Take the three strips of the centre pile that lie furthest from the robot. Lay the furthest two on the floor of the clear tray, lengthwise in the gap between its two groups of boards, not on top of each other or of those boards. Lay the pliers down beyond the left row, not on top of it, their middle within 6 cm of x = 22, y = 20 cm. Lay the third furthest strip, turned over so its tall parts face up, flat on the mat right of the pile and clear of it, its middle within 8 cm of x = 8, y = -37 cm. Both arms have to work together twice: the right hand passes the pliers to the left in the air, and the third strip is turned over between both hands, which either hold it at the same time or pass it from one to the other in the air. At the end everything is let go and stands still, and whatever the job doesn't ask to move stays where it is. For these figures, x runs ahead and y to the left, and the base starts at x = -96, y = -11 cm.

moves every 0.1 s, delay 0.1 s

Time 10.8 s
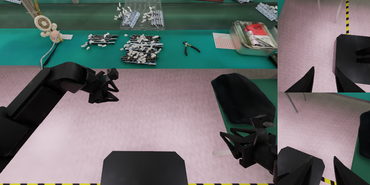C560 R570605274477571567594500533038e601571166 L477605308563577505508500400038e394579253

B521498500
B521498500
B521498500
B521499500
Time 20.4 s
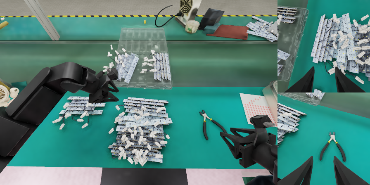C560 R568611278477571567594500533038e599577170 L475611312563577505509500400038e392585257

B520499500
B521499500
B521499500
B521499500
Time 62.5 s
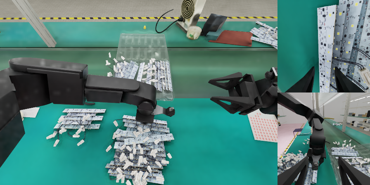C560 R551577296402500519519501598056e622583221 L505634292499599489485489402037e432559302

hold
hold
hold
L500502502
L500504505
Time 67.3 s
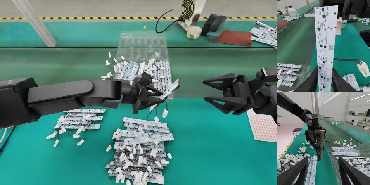C560 R544578298402502520520502598056e622583223 L521591298597521510509502400024e400563281

R464494505502499502500 L503483508501493479500
R467494504 L503486509501494485500e504518487
R481494503 L504487507502497491500
R491494501 L503491505501499496500
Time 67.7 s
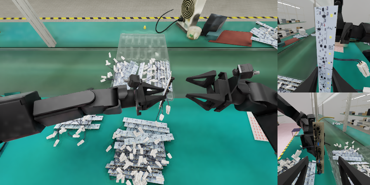C560 R533578299402501519519501598056e617587227 L522588300599500517517499401024e400569276

R499496502 L501492505
R499497502 L500491506
R499497502 L500491506
R499497502 L500491505
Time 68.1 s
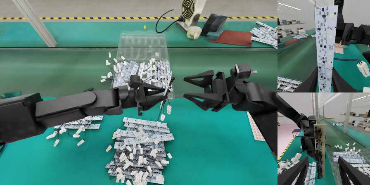C560 R533577299402500519519501598056e616588228 L522588300599500517517499401024e401570275

R499497502 L501493504
R499498501 L501495502
L501496501
L501498500
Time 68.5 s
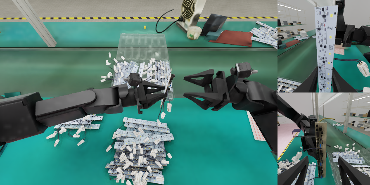C560 R533577300402500519519500598056e616588228 L522587301598499517517500402024e401570275

L501498500
L500498500
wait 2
R492499501
R484500501
R479498499
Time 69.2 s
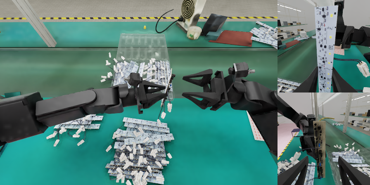C560 R530578301402501520520501598056e614589229 L522586301599499517517500401024e401570276

R481497497
R486497498
R489497499
R491497500
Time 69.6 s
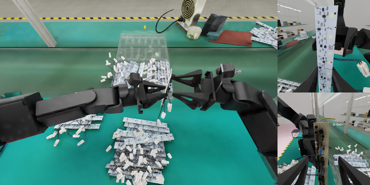C560 R524578300402500520520501598056e610592230 L522586301599499517517500401024e401570276

R491497500
R493498499
R493497499
R493498500
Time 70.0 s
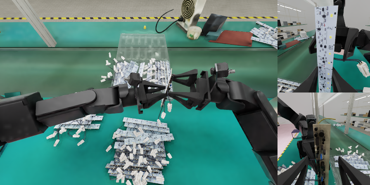C560 R521578301402500520520501598056e608594231 L522586301599499517517500401024e401570276

R493497500
R496497499
R498497499
R499498499
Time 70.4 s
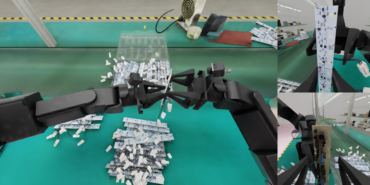C560 R520578301402500520520501598056e607594232 L522586301599499517517500401024e401570276

R499498499
R500497499
R500497499
R500498499501499500495
R500498500501499500495
R500499500500500500492
R500500500500500500492
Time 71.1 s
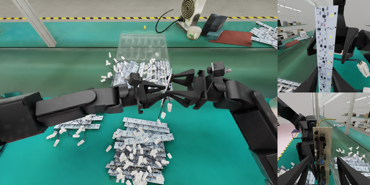C560 R519577301402500519519500598049e607594232 L522586301599499517517500401024e401570276

R500500499500500500492
R501501500499500500492
R501501500499500500492
R501500500499500500492
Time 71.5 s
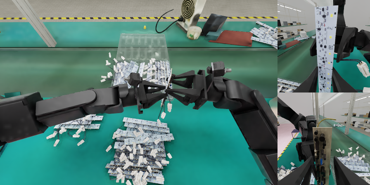C560 R519577301402500519519500598035e607594233 L522586301599499517517500401024e401570276

R500500500500500500492
R500500499500500500492
R501500500500500500492
R500500500500500500492
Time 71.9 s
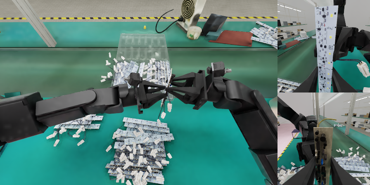C560 R519577301402500519519500598026e607594233 L522586301599499517517500401024e401570276

R501499501500500500495
R500499500500500500495
R500499500500500500506
hold
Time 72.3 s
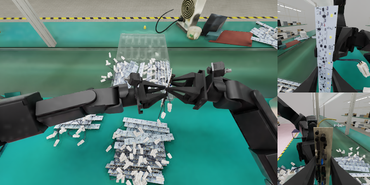C560 R519577301402500519519500598026e607594233 L522586301599499517517500401024e401570276

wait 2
L501499500500500500526
L500499500500500500526
L500499500500500500517
hold
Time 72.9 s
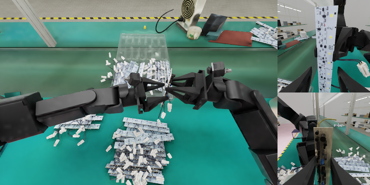C560 R519577301402500519519500598026e607594233 L522586301599499517517500401048e401570276

hold
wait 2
L489500498
L477500496
R507506498499500493500 L463502495
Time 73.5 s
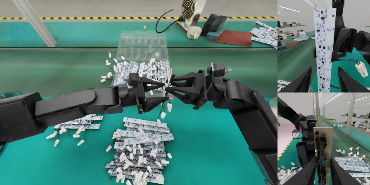C560 R519577301402500519519500598026e609593232 L519586300599497516516500401049e398568274

R513513497497500486500 L458501493
R523521493496500478500 L458501490
R527524489496499472500 L459501490
R529524488496498470500 L464501492
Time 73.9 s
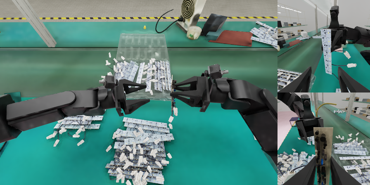C560 R527588299407531519521502598026e617586233 L503586298599497517517500401049e387561267

R529523489497498470500 L470502493e481486479
R528522490497498471500 L484501494e490494486
R528523488496498470500 L494501497
R528523489495498470500 L499500498
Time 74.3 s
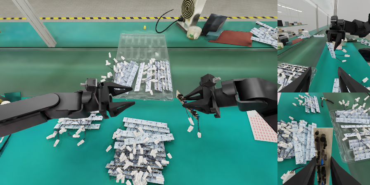C560 R541601295431571514521501598026e627575235 L495587297598498518518500402049e382557262

R527522490496498471500 L500499498
R527524491496498471500
R528525491496498470500
R527524492496498471500e503485523
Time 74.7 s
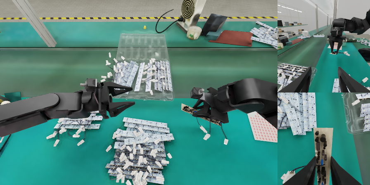C560 R553613290468595505520501598026e630570241 L495586297598498517517500402049e382557262

R526523493496499472500e502485525
R523524495497498478500
R513527497498499488500
R507532499498500494500
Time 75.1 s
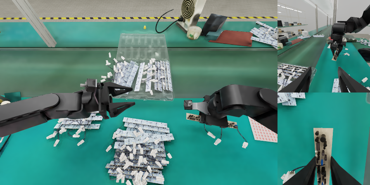C560 R562623289498600502519498598026e630568247 L495586297598498517517500401049e382557262

R501533498e497499511
R500528495e499494512
R505518498499499497500
R508509508502502497500
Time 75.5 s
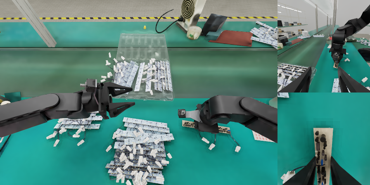C560 R561634286498600499517501599026e628569249 L495586297598498517517500402049e382557262

R505508506
R503505504e500495507
R501502501e501494507
R502499503
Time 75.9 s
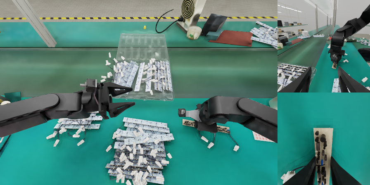C560 R561636287500600500519500598026e628568250 L495586297598498517517500401049e382557262

R502499502
R502499502
R502499502
R502499502
R502499502
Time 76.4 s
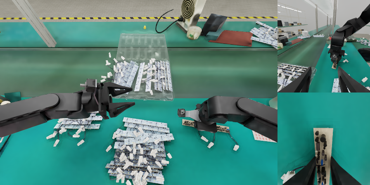C560 R561636287500600500518500598026e628568251 L495586297598498517517500402049e382557262

R502499502500500500515
R502499502500500500515
R502499502500500500511
hold
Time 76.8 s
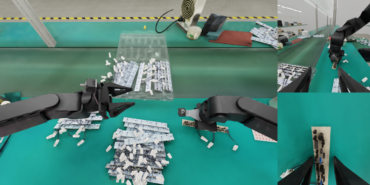C560 R562636288500600500519500598039e628567251 L495586297598498517517500402049e382557262

hold
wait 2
R500490500
R501481500
R499468502
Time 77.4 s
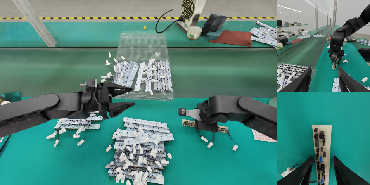C560 R563635287501600498519502598040e629565252 L495586297598498517517500402049e382557262

R495459502e509477511
R494449504503499502500e511470514
R497445501502497500500
R494455496501497501500
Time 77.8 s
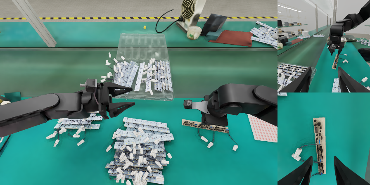C560 R564618289502600498521501598040e633557255 L495586297598498517517500402049e382557262

R492465498502498502500
R494479499502499502500e504482508
R496488501502499502500e503485507
R500496497
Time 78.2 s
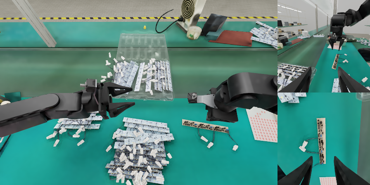C560 R563609290501600502520498598040e634552257 L495586297598498517517500402049e382557262

R496499494
R496500494
R496500494
R496499495
R497499496
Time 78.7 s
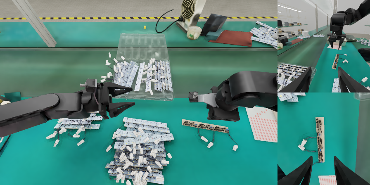C560 R563609289500600501520499598040e635550258 L495586297598498517517500402049e382557262

R498500497
R499500498
hold
hold
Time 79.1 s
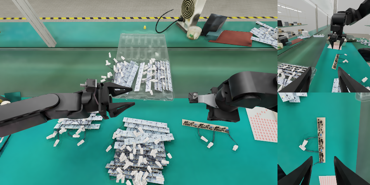C560 R563609289500600501519499598040e635550258 L495586297598498517517500402049e382557262

hold
hold
hold
hold
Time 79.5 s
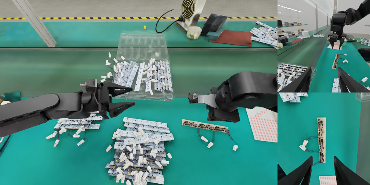C560 R563609289500600500519500598040e635550257 L495586297598498517517500402049e382557262

hold
hold
hold
hold
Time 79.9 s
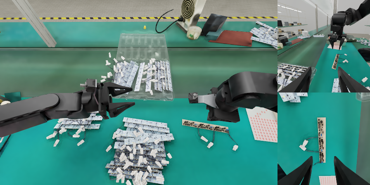C560 R563609289500600500519500598040e635550257 L495586297598498517517500402049e382557262

hold
hold
hold
hold
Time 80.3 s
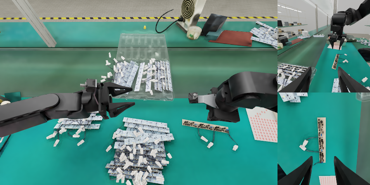C560 R563609289500600500519500598040e635550257 L495586297598498517517500402049e382557262

done
